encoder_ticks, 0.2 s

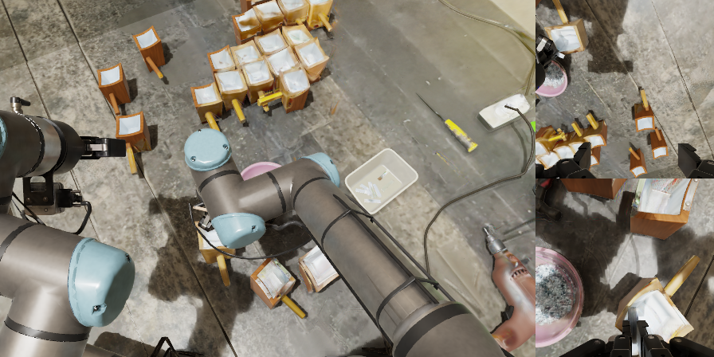R joints 114 -89 116 -117 -90 -33, 366 83 158, 0 0 -100, -84 54 0, 10. L joints 73 -126 111 -104 -81 -15, 379 284 443, 50 0 -87, -1 100 0, 88. Camera 29 4 1024, 45 -3 -89, -2 -100 2
3340,1038,3370,711,1021,1667,10,2876,615,3309,868,1123,1875,88

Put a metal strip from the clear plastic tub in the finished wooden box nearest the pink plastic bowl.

3385,1027,3373,719,1021,1654,0,2876,615,3309,868,1123,1875,88
